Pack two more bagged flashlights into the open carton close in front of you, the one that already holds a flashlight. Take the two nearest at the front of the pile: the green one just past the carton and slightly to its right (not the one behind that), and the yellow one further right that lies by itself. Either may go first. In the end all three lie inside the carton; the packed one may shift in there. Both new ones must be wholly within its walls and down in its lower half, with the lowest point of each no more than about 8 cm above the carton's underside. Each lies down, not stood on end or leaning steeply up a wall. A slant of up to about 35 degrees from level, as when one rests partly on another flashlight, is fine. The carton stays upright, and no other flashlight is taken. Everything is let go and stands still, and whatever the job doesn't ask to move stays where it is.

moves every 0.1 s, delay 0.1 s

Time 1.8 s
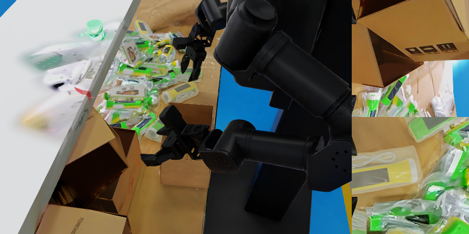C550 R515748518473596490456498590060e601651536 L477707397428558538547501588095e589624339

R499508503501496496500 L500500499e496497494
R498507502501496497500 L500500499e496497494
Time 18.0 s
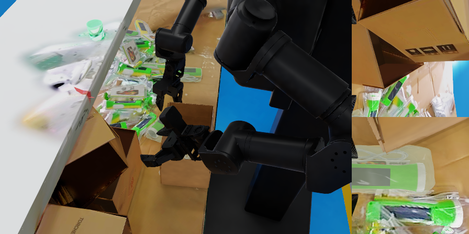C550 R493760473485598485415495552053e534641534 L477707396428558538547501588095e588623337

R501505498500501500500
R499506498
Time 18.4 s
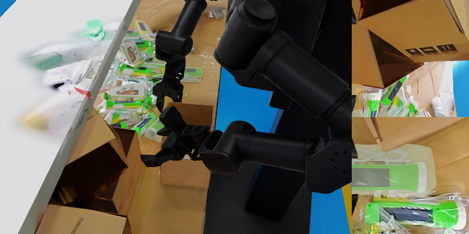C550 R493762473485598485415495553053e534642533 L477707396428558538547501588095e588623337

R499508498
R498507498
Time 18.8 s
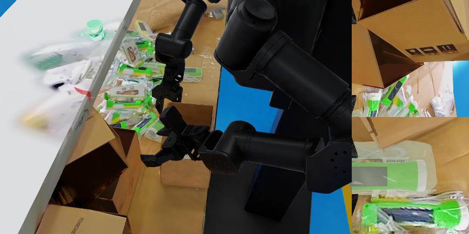C550 R492765472484598485416495554053e534644531 L477707396428558538547501588095e588623337

R499508498500501500500
R499504498
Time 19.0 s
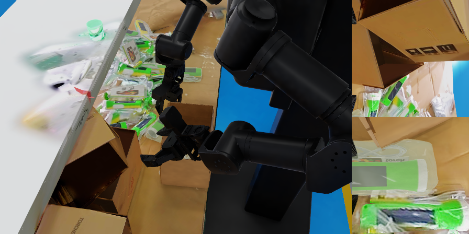C550 R492766472484598485416495554053e534645530 L477707396428558538547501588095e588623337

hold
hold
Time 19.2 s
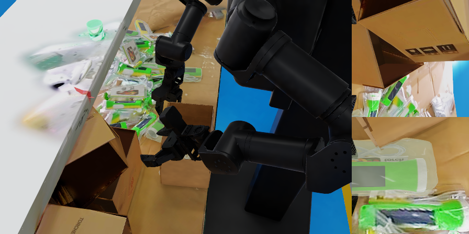C550 R492767472484598486416495555053e534645529 L477707396428558538547501588095e588623337

hold
hold
R500500500500500500460
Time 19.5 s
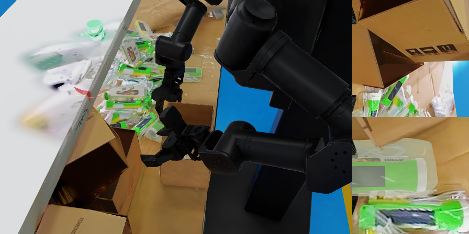C550 R492767472484598485416495555053e534645529 L477707396428558538547501588095e588623337

R500500500500500500460
R500500500500500500460
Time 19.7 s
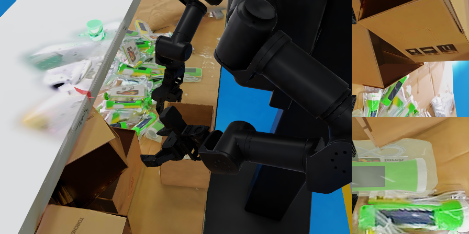C550 R492767472484598485416495555043e534645529 L477707396428558538547501588095e588623337

R500500500500500500461
R500500500500500500461
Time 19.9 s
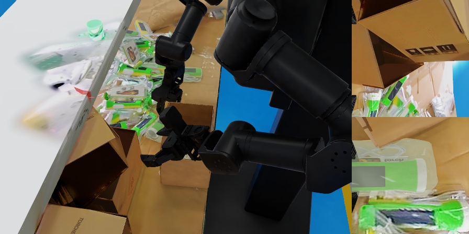C550 R492767472484598485416495555040e534645529 L477707396428558538547501588095e588623337

R500500500500500500461
R500489500
R499477501
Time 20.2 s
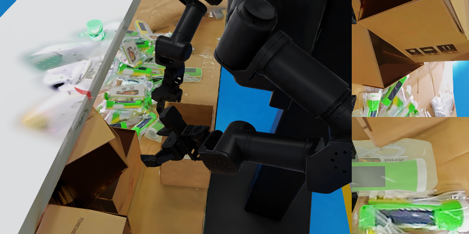C550 R492766472485598486416495555040e534645530 L477707396428558538547501588095e588623337

R497461503
R494450505
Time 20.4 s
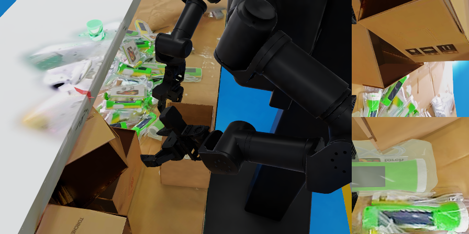C550 R494759472486598486416496555040e534642533 L477707396428558538547501588095e588623337

R495446507
R497446508
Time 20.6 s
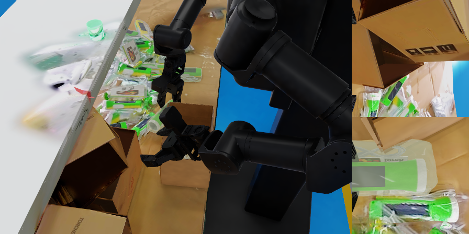C550 R494752473486598486416496555040e534639537 L477707396428558538547501588095e588623337

R499446510e509486521
R499446509e509487518
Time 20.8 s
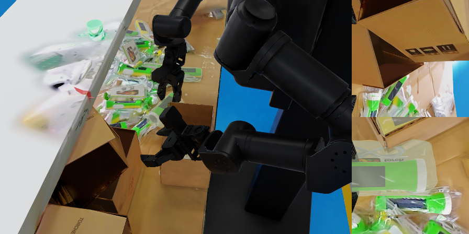C550 R494741475486598486416496554040e535636541 L477707396428558538547501588095e588623337

R500447507
R501447507
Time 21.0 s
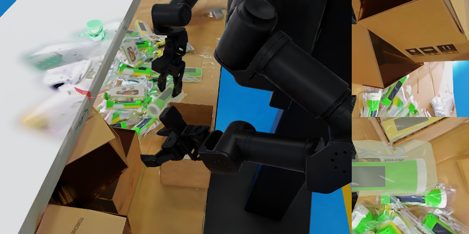C550 R495731476486598486416496555040e537633544 L477707396428558538547501588095e588623337

R502449499
R505451489
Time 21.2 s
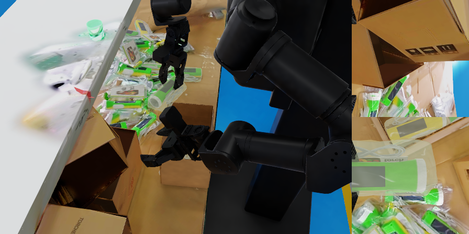C550 R497718477485598486417495555040e537631546 L477707396428558538547501588095e588623337

R507464482e484485498
R506476480e481480498
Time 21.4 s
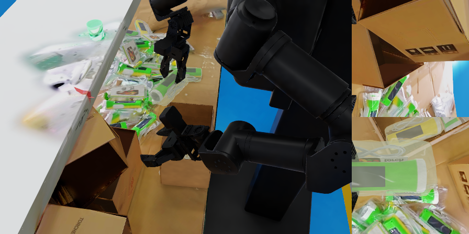C550 R498712474485598485417496555040e536629546 L477707396428558538547501588095e588623337

R501489493
R498495498
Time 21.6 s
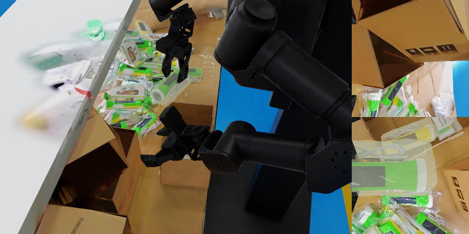C550 R500708471485598485417496555040e533626546 L477707396428558538547501588095e588623337

R499499501
R499499500
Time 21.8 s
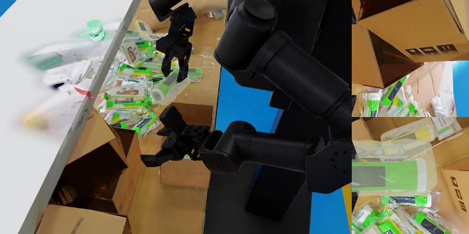C550 R499708471485598485416495555040e532625546 L477707396428558538547501588095e588623337

hold
R506499488500496500490
R513500475500492499490
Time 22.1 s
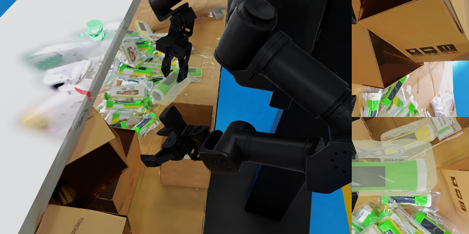C550 R500708470485598485416495554040e531626545 L477707396428558538547501588095e588623337

R518501467499489498490
R517502466499488499490e477494480
